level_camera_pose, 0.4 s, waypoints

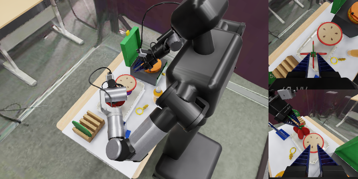R 4 971 783, -78 58 -25, -30 0 95, 26. L -122 1024 637, -9 82 57, 98 -1 17, 29. Camera 1182, 0 84 55, 100 0 0
R501743446422558475470500595026 L470756409491582557598499517029

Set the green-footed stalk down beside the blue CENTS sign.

L469756410490582557598500517000
